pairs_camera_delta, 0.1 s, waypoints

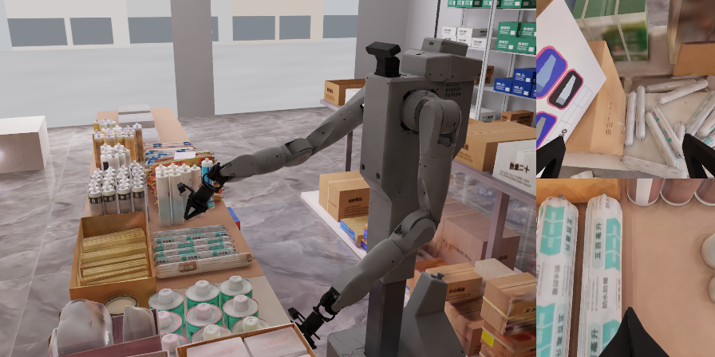R -318 150 1901, -61 79 11, -26 -32 91, 0. L 87 607 1753, -69 71 -12, -33 -16 93, 89. Base. Camera 874, 0 -94 -34

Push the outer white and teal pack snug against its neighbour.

R: rotation rx=-0.2 ry=-0.1 rz=-0.1 | L: position x=+0 y=+0 z=+0 rotation rx=+0.1 ry=+0.2 rz=-0.1 | base forward=+0 left=-1 turn_left=+0.1
